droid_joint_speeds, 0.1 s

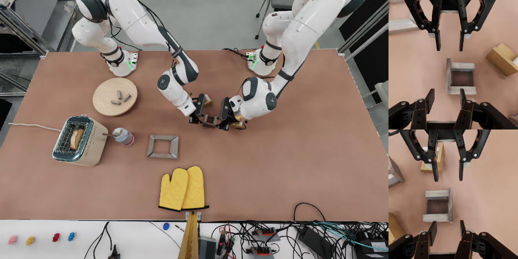R joints 58 34 -6 -107 52 162 -69, 445 59 89, 11 48 -87, 97 -23 0, 44. L joints 2 24 -34 -126 -31 151 101, 470 160 94, -12 -49 -86, -97 22 0, 48. Camera 828 28 931, -35 -1 -94, 0 100 -1

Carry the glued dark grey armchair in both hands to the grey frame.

[0.00, 0.00, 0.00, 0.00, 0.00, 0.00, 0.00, 0.51, 0.00, 0.00, 0.00, 0.00, 0.00, 0.00, 0.00, 0.47]
